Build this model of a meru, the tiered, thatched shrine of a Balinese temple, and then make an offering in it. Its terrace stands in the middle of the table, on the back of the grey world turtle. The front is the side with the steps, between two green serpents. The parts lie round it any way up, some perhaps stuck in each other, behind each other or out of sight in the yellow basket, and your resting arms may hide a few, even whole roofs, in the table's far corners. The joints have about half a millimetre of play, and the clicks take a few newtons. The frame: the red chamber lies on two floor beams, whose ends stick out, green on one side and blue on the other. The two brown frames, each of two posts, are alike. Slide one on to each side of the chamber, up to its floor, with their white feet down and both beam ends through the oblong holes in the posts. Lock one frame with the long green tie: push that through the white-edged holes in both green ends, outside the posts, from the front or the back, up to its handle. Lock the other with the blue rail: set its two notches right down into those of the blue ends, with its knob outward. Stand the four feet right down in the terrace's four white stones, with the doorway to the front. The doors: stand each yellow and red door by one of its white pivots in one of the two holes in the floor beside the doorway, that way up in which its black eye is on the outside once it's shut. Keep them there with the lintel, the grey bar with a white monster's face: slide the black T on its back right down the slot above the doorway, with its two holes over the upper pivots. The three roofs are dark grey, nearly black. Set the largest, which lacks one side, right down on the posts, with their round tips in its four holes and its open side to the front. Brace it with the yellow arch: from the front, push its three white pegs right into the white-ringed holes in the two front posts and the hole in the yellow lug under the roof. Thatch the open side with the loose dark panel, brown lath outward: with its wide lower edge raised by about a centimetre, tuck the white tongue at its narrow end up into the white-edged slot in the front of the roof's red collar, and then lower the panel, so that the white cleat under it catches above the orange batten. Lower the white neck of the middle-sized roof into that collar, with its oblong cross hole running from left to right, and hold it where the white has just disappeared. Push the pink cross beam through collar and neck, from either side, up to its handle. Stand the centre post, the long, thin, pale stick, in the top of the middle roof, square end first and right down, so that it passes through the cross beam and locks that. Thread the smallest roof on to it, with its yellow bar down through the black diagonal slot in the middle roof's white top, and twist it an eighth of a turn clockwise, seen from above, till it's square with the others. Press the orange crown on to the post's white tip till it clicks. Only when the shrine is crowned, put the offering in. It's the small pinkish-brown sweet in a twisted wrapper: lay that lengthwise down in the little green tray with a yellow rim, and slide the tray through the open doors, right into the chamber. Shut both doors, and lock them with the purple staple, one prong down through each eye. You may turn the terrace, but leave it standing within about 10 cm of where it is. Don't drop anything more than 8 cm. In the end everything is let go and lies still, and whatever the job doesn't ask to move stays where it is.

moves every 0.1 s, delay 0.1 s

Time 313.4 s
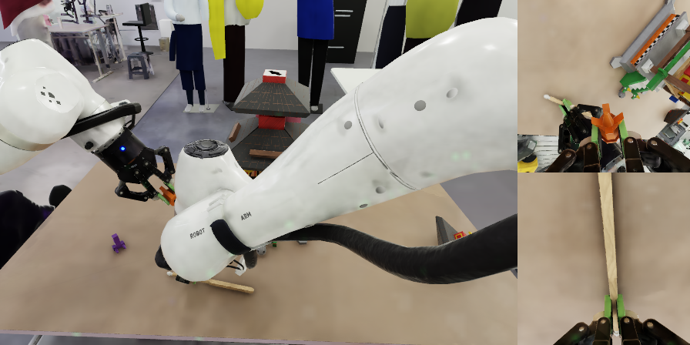C535 R459640350481598502481498402008e559518294 L451596373554584507564454562024e385508258

R501488500 L508467511511514497490
R503484502 L507468511511514497490
R504474502500500501492 L506469511511513497490
R504467504501500502492 L506472509511512498490
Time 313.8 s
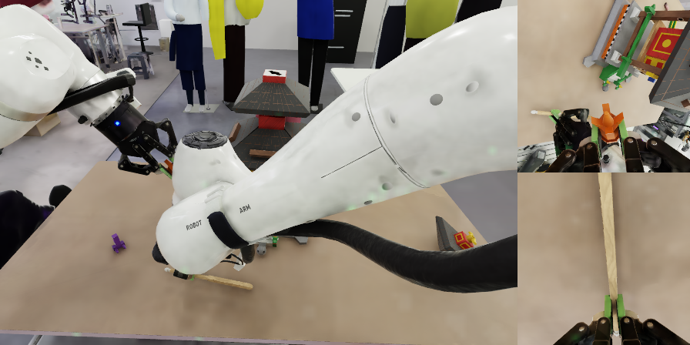C535 R459634350480598502481498402008e562516292 L454582378559580510572443539024e382509259

R508456507501500505492 L505472509511512498490
R511451508501500506492 L504471509511513497490
R512452510501500507492 L504472509511513497490
R511455510501500507492 L504474509511513497490
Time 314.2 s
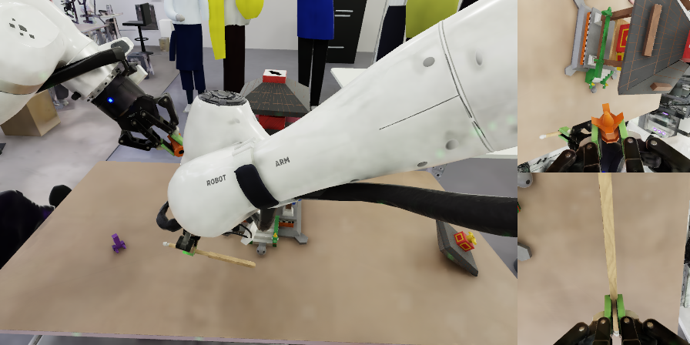C535 R462614354472596504481498402008e572510290 L456570382563576512575435515024e380509260

R509462509501500507492 L504479508509510498490
R509466507501500506492 L503483507507508498490
R509468507501499506492 L503486506506508498490
R509468508501499506492 L503486506506508498490
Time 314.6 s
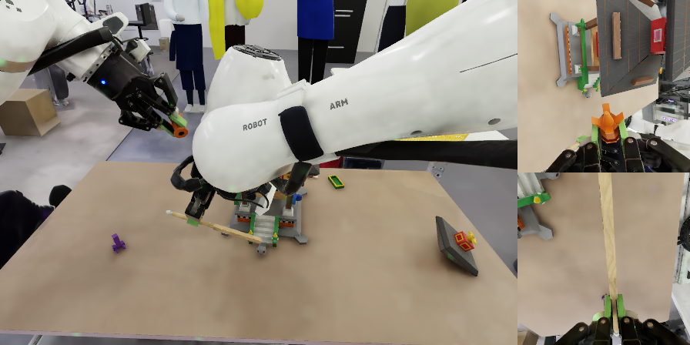C535 R464598358462592506482499402008e582506289 L457562385567573512574433496024e378509262

R509467508500500506492 L503485507507508498490
R509467508500500506492 L503484506507508498490
R505480504500499504492 L502490503504505499490
R506480505500499504492 L502490505505506499490
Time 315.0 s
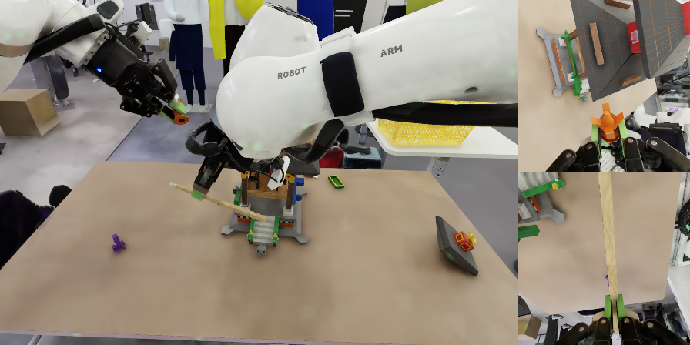C535 R467585361455589507482498402008e590505287 L457556387570571512572432483024e377508264

R506475508501500506492 L503487507508508499490
R508468509501500507492 L503484508507508498490
R510470507500500506492 L503486507507508498490
R508472508500500506492 L503487507507509498490
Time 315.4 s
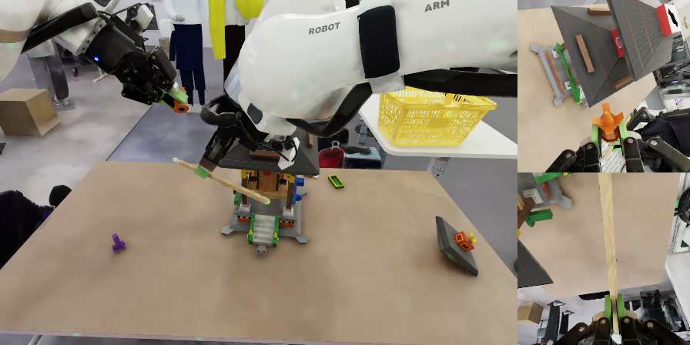C535 R469574364448585508482498402008e596504286 L458551389572569512568434467024e376508267

R508470509501499507492 L503487506507508498490
R509469509501499507492 L503486507508509498490
R509469509501499507492 L504485508510511498490
R507474508500500506492 L504487508508509498490
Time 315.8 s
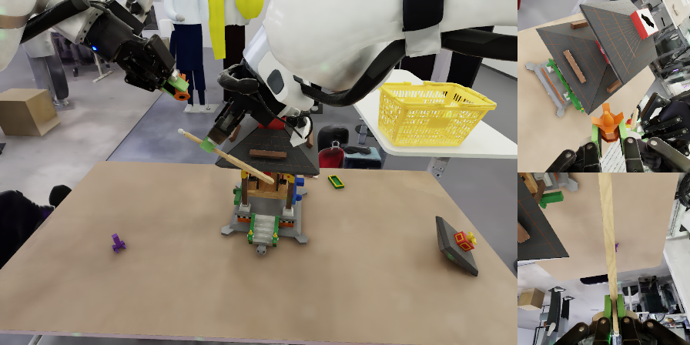C535 R472561369439579509483499401008e601503285 L459545392575565510560439449024e376508270

R508474508500500507492 L504488508507508498490
R508472510501499508492 L505489507508509498490
R510467511501499509492 L504488507508509498490
R511468510501499509492 L504489508508508498490
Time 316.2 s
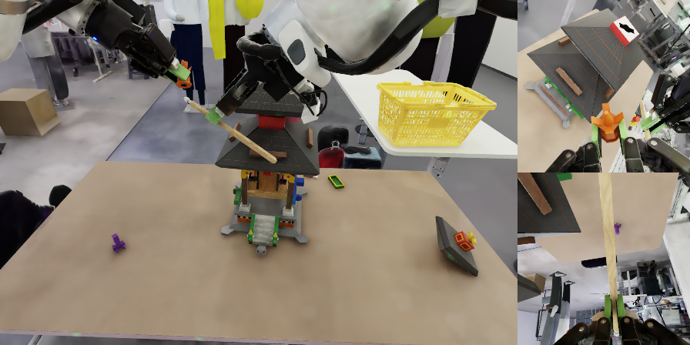C535 R476549373431571510483498401008e606503285 L460540395577563508552444435024e376507274

R509469510501499509492 L505489507508508498490
R508471511501499508492 L504490507507508498490
R509471512501499509492 L506489508508509498490
R510470512501499510492 L506488509509510498490
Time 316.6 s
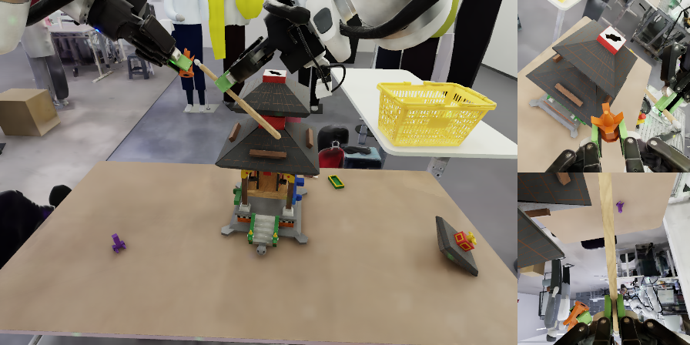C535 R479536378423562511484498401008e610504284 L461536397580560506542452423024e377507278

R510476510501500509492 L506490507508509498490
R509476511501500509492 L505491507507508498490
R509474513502499510492 L506490507508509498490
R512471516502499511492 L506490507508509498490
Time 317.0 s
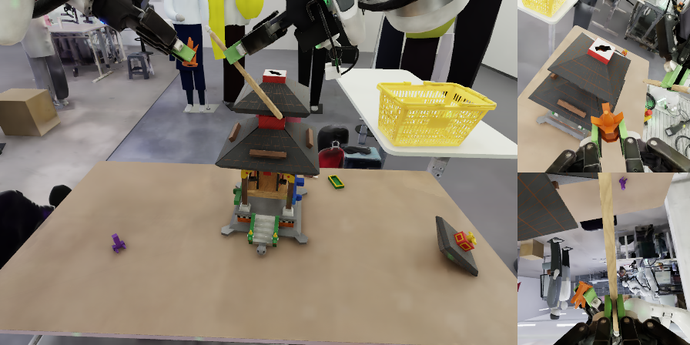C535 R483524383415551513485499401008e614504285 L463532400582558503530462413024e379506283

R514473516501499512492 L507490508508509498490
R512473516502499513492 L507491507509509497490
R511478515502499512492 L506492506507507498490
R512478516502499513492 L508490507509509497490
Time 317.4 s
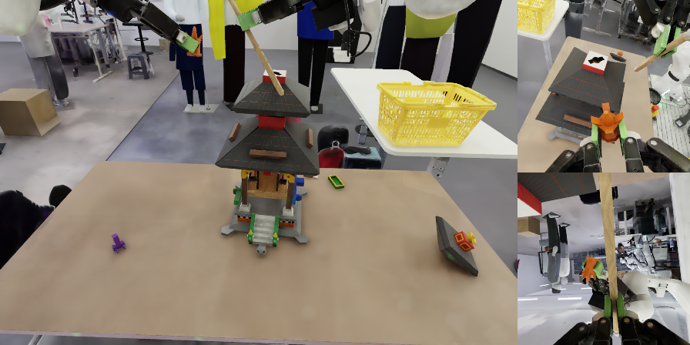C535 R488513390407535513486499401008e617505287 L465528403583555500518472406024e383506287

R514477518502499515492 L509487509512512497490
R510485514501499510492 L506491508507508498490
R511489513501499510492e502501505 L507492508507507498490
R512486518502499514492 L508488507511510496490
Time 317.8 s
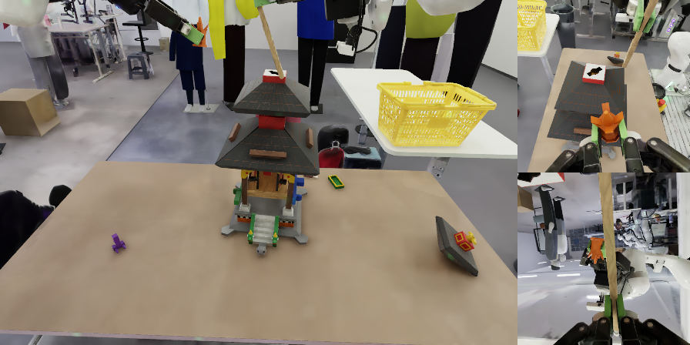C535 R493506396403520513487499401008e620506290 L468524405585553496505485401024e387505292

R512489516502500512492 L506492506507508497490
R510495513502499510492 L506495506505506498490
R508494512502500510492 L505493504506506497490
R512495517502500512492 L505492505506506497490
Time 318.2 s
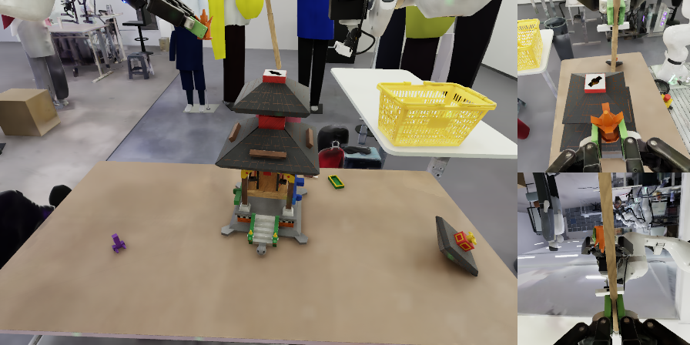C535 R498502403401502513487500401008e621507292 L470521408586550492493496400024e391506296

R511498512501499510492 L505496504504504499490
R507499509501499508492 L504498503502503499490
R505502508501499506492 L502498501
R505501507501499505492 L501498502501501499490
